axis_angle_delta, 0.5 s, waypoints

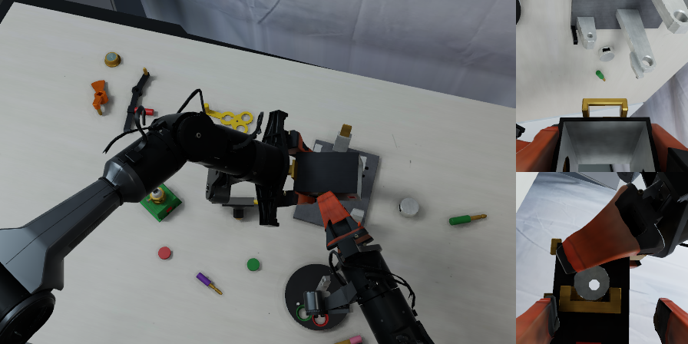R 333 -72 246, 79 61 4, -24 26 94, 70. L 382 -27 220, 25 -69 -68, 97 15 21, 58. Camera 68 -32 895, 41 10 -91, 25 -97 0

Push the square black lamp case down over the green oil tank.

right position: -0.7 -4.3 9.9; rotation: 0.36 -0.88 -0.31 15.9; gripper: 6.9
left position: 5.3 9.5 -2.6; rotation: 0.72 -0.67 0.16 24.6; gripper: 1.7
